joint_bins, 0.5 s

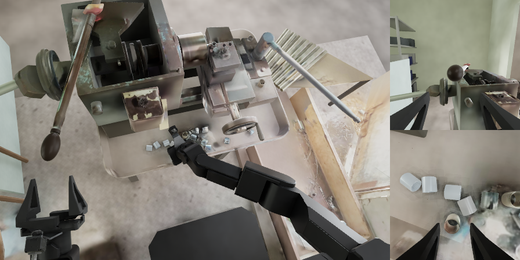R joints -39 -7 64 -51 -48 -32 47, 492 108 715, 35 24 -91, 30 -95 -13, 39. L joints 0 -37 38 121 57 -12 -34, 373 418 1208, 96 -14 26, -15 -99 0, 68. Camera 252 231 1797, 27 -20 -94, -26 -96 13

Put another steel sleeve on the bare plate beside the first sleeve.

128 124 127 141 127 134 120 103 128 128 128 128 128 128 128 174
